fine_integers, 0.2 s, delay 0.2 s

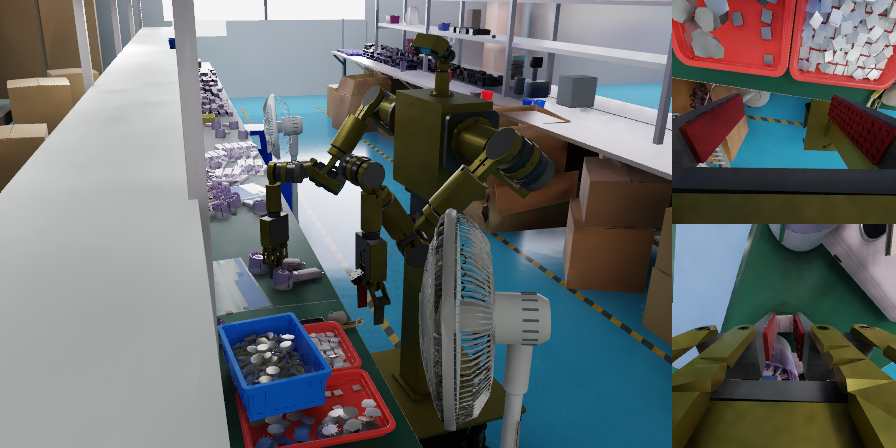R 482 -169 28, 0 0 -100, -85 -53 0, 18. L 409 442 168, 0 2 -100, 2 -100 -2, 83. Camera 949 1676 891, -32 -88 -34, -94 34 0
48249,-16925,2786,27480,-15218,58,1845,40945,44193,16764,-31211,-288,50,8300

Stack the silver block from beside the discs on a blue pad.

49520,-20407,9107,28829,-12965,694,1588,41139,44292,16936,-31211,-288,52,8300
